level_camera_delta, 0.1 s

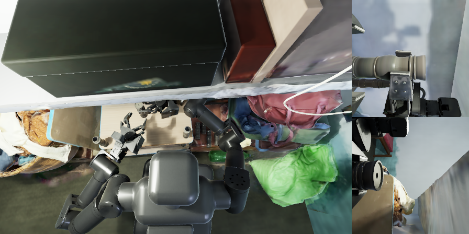R -192 811 331, -95 -7 -31, -31 0 95, 37. L -207 874 312, 39 0 92, 92 0 -39, 83. Camera 1113, -1 94 33, 100 1 0

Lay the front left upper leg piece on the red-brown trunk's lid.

R536502524501505496463 L486493467500500500501
